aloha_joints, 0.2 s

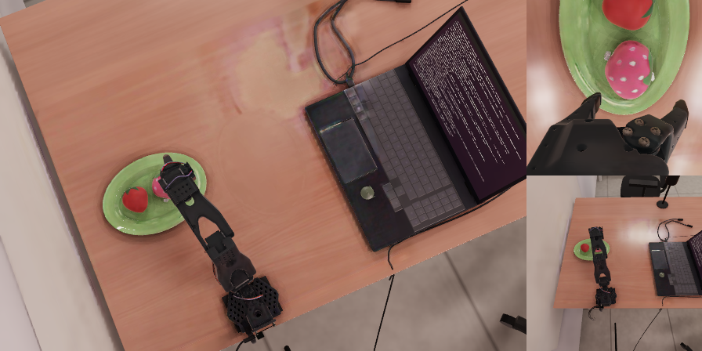R joints -8 23 -27 89 -9, 251 32 78, 8 1 -100, 99 -7 7, 70. Camera -96 15 1587, 19 -9 -98, -44 -90 0
[-0.139, 0.399, -0.464, 1.558, -0.156, 0.61]

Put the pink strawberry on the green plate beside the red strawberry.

[0.043, 0.142, -0.149, 1.565, -0.189, 0.62]
